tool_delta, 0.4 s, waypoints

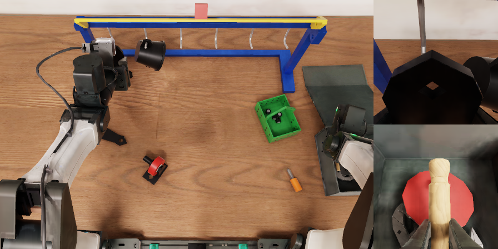R 478 828 199, 70 71 2, 4 -1 -100, 16. L -188 710 428, 5 47 88, 100 -5 -4, 58. Camera 898, 0 94 34, 100 0 0

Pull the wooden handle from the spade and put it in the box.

R500501500500501501486 L493490508502498501459
